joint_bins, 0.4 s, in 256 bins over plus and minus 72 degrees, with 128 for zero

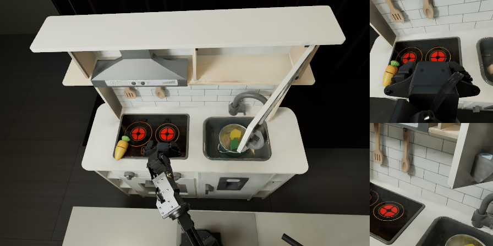R joints 30 -32 26 -22 47 42, 258 100 230, 79 13 -60, 2 -98 -19, 50. Camera 0 -1 797, 50 5 -86, -1 -100 -7

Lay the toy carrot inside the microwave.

156 166 114 85 143 189 255
